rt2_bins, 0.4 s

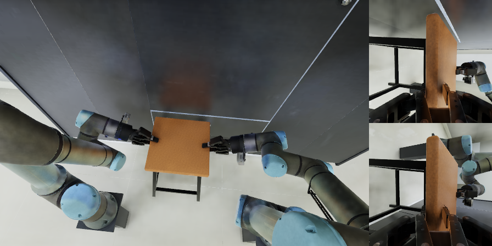R 284 -61 376, 1 91 -43, 0 43 91, 34. L 286 175 379, 0 -90 -43, 0 -43 90, 35. Camera -104 19 1160, 54 3 -84, 10 -99 3

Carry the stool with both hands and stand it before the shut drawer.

0 128 110 128 128 128 128 159 128 111 128 128 128 128 157
